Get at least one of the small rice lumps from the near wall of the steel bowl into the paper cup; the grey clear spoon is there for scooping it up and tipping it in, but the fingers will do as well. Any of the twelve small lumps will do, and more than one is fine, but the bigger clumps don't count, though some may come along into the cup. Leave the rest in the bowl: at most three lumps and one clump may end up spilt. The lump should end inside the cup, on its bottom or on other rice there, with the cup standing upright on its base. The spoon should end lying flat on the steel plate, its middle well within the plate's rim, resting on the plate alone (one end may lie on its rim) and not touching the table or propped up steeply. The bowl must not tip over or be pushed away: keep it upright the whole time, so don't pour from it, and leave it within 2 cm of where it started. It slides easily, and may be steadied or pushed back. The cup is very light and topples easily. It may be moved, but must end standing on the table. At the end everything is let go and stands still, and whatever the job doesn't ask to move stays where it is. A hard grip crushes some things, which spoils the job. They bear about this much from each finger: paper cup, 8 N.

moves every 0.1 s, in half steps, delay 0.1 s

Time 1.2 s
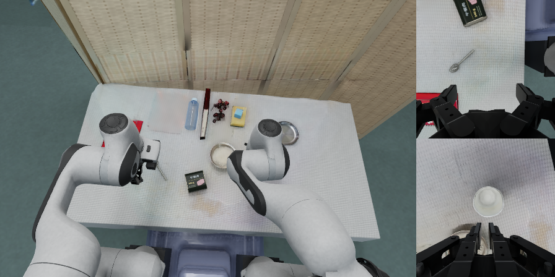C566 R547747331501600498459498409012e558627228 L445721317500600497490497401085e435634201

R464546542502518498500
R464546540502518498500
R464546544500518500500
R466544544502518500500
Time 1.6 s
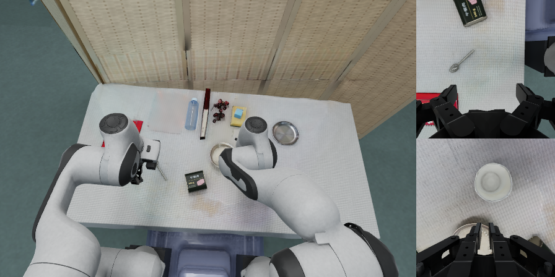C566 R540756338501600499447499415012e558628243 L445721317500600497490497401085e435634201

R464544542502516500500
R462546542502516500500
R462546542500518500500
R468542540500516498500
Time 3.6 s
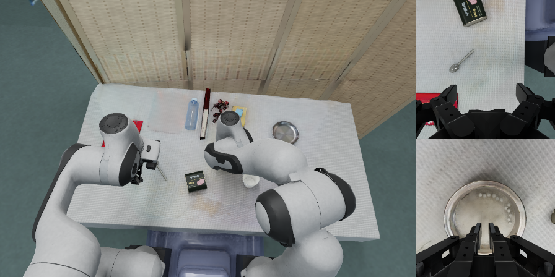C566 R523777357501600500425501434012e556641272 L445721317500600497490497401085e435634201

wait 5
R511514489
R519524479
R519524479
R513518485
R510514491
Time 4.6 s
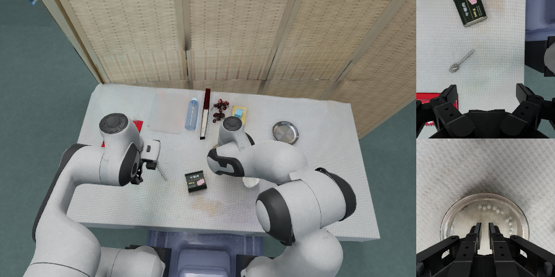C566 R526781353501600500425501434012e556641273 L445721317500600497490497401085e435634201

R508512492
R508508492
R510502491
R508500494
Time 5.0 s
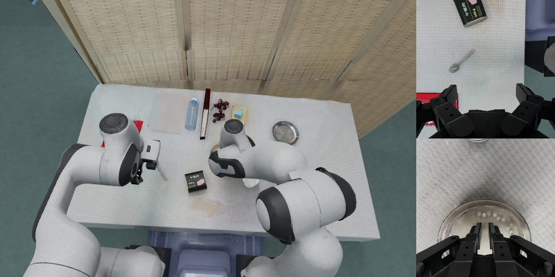C566 R527784352501600500425501434012e556641273 L445721317500600497490497401085e435634201

R508498492
R507496490
R507498490
R508498494
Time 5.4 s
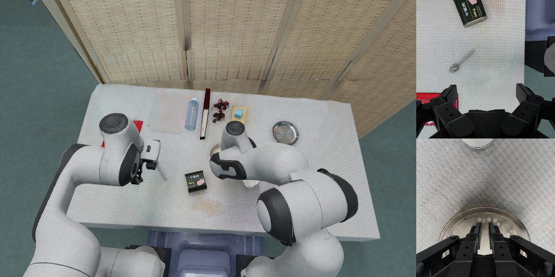C566 R529784350501600500425501434012e557640272 L445721317500600497490497401085e435634201

R506500494
R506502496
R504502496
hold
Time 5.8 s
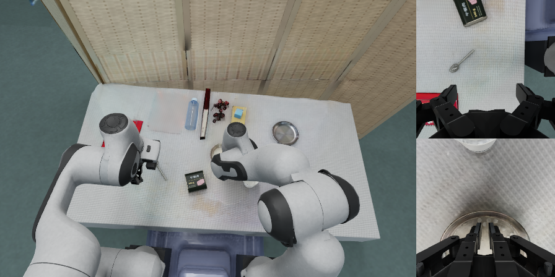C566 R530784349501600500425501434012e557640272 L445721317500600497490497401085e435634201

hold
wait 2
R502500500500498502488
R500500500500498502488
R498494500498500500492
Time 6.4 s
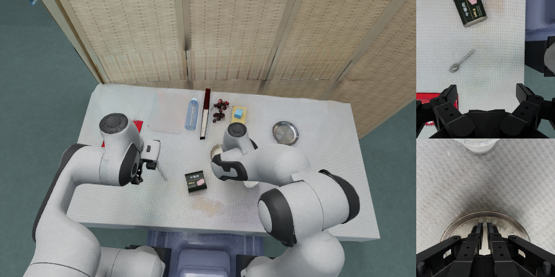C566 R530784349500600501426501433007e557640272 L445721317500600497490497401085e435634201

R496486502498500500494
R494468504500500500494
R494458506500500500494
R515440483
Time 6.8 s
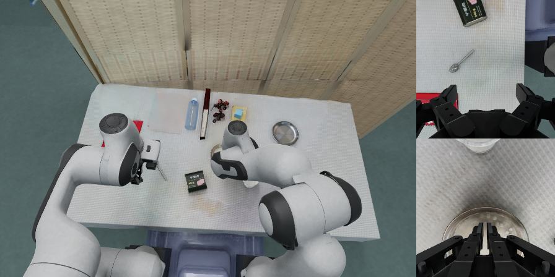C566 R529780350500600500425501433006e558638268 L445721317500600497490497401085e435634201

R534428462
R551426447
R547436443
R543468446
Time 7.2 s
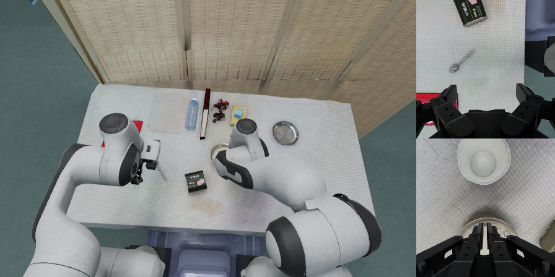C566 R537767342501600500425501433006e558631254 L445721317500600497490497401085e435634201

R545490450
R542502456
R525500475
R519498479
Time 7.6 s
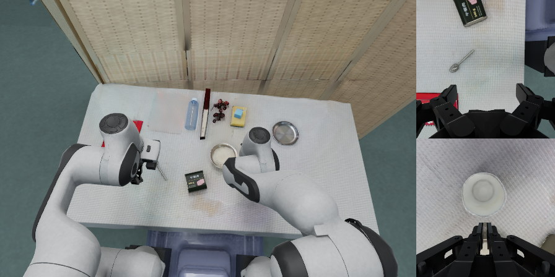C566 R545764333501600500425500433006e559628243 L445721317500600497490497401085e435634201

R517502481
R523502479
R517500483
R511500487
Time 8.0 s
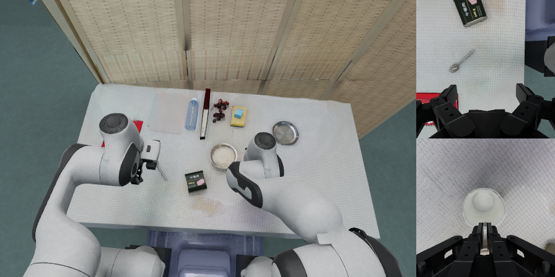C566 R549764328501600500425500433006e559627239 L445721317500600497490497401085e435634201

R509502489
R510500491
R510498491
R510498491
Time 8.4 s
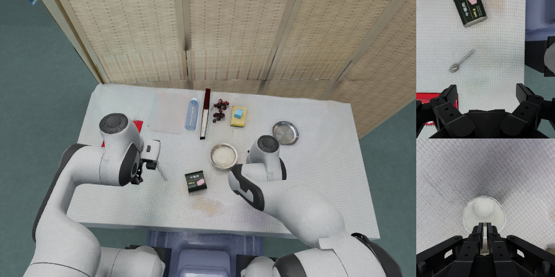C566 R551765326501600500425500433006e559627237 L445721317500600497490497401085e435634201

R508500492
R506500498
hold
hold
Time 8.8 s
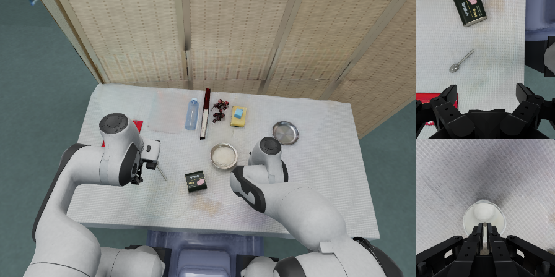C566 R553765325501600500425500433006e559627236 L445721317500600497490497401085e435634201

hold
R500518502
R500534502
R500536502
R500528502
R500518502
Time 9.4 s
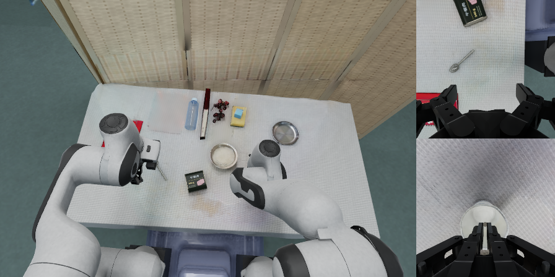C566 R553770325500600500426500433006e560628241 L445721317500600497490497401085e435634201

R500520500
R500514502
R500510502
R498512502
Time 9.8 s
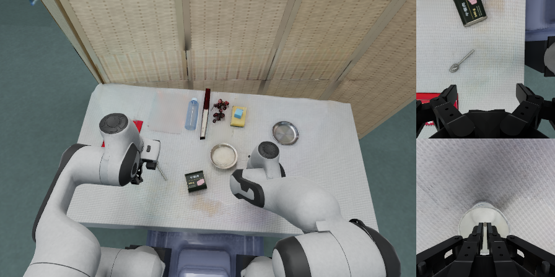C566 R553773325500600500426500433006e560628245 L445721317500600497490497401085e435634201

R500518502
R500518502
R500512502
R500506502
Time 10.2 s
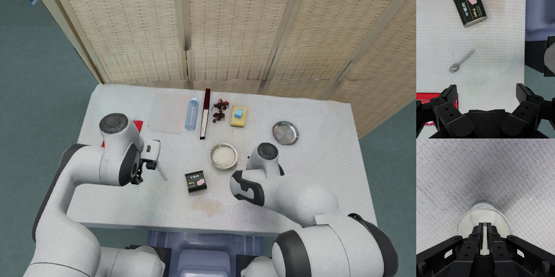C566 R553776325500600500426500433006e560629247 L445721317500600497490497401085e435634201

hold
hold
hold
R500500502500500500514
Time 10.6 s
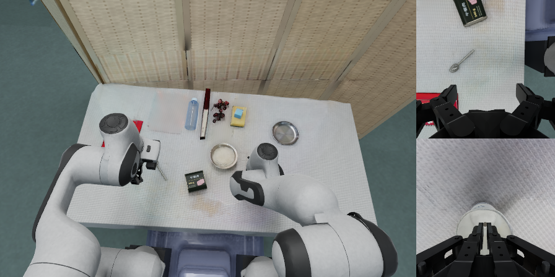C566 R553777325500600500426500433006e561629248 L445721317500600497490497401085e435634201

R500500502500500500505
hold
hold
R500482500
